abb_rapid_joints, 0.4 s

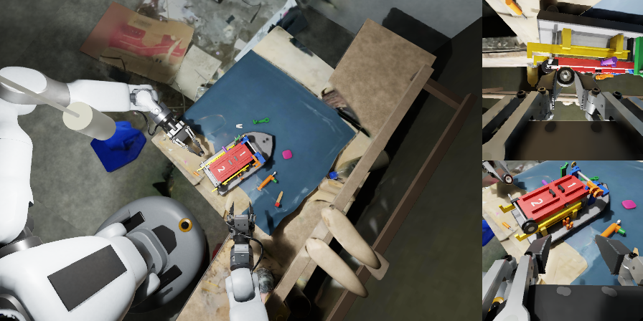R joints 42 42 -123 113 81 13 9, 443 -74 136, 46 63 -63, 81 -58 1, 59. L joints -1 -28 78 -75 122 31 -48, 427 194 86, 16 -90 -41, 98 18 0, 25. Camera 463 -40 1087, 8 11 -99, 81 -59 0
T_ROB_R: MoveAbsJ [42.0,42.3,-122.5,113.4,81.2,13.3,9.1], vmax, fine, tool0;
T_ROB_R: g_MoveTo 59.4;
T_ROB_L: MoveAbsJ [-0.9,-27.9,78.3,-75.4,121.9,30.7,-47.6], vmax, fine, tool0;
T_ROB_L: g_MoveTo 24.9;

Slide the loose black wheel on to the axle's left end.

T_ROB_R: g_MoveTo 59.8;
T_ROB_L: MoveAbsJ [-2.5,-29.7,79.0,-74.1,125.9,30.3,-50.0], vmax, fine, tool0;
T_ROB_L: g_MoveTo 0.0;
